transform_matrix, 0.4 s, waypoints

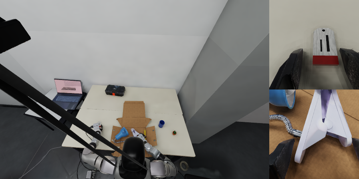R 264 -23 23, 66 59 -47, 69 -72 6, 82. L 353 380 13, 84 28 -47, 31 -95 -1, 52. Camera -79 -15 1034, 69 4 -72, 5 -100 0
right matrix: 0.305 0.688 0.658 0.264 0.358 -0.724 0.590 -0.023 0.882 0.056 -0.467 0.023; gripper: 0.082
left matrix: 0.446 0.311 0.839 0.353 0.141 -0.950 0.277 0.380 0.884 -0.005 -0.467 0.013; gripper: 0.052

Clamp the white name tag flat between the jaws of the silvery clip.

right matrix: 0.303 0.688 0.659 0.265 0.360 -0.723 0.589 -0.023 0.882 0.059 -0.467 0.022
left matrix: 0.445 0.302 0.843 0.354 0.143 -0.953 0.266 0.376 0.884 0.002 -0.467 0.012
